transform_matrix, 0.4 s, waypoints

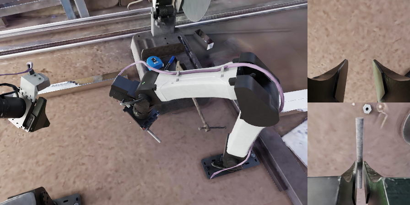R 187 -47 70, 22 12 -97, 50 -87 0, 10. L 249 270 166, 35 -44 -83, -76 -65 2, 44. Camera -125 5 717, 52 -14 -84, -26 -97 0
right matrix: 0.841 0.496 0.216 0.187 0.481 -0.868 0.121 -0.047 0.248 0.002 -0.969 0.070; gripper: 0.010
left matrix: 0.542 -0.763 0.353 0.249 -0.624 -0.646 -0.439 0.270 0.563 0.018 -0.826 0.166; gripper: 0.044

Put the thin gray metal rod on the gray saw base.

right matrix: 0.840 0.503 0.204 0.183 0.489 -0.864 0.119 -0.052 0.236 0.000 -0.972 0.091; gripper: 0.000
left matrix: 0.541 -0.763 0.353 0.249 -0.624 -0.646 -0.440 0.270 0.563 0.018 -0.826 0.166
